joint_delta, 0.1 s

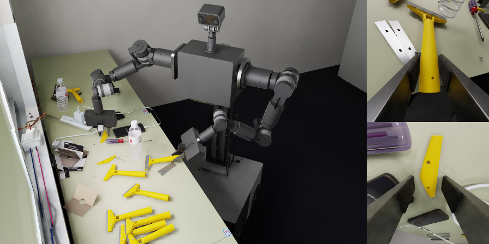R joints 143 -41 33 101 72 -108 -159, 359 -493 26, -19 -8 -98, 40 -92 0, 42. L joints -84 -103 158 -111 8 73 -16, 372 -52 23, 28 -67 -69, -77 -59 26, 27. Torso joints 500. Base. Camera 1702 624 1258, -75 -35 -56, -43 90 0

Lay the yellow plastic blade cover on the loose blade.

R512509469500508518501500 L500500500500500500500488 B500500500
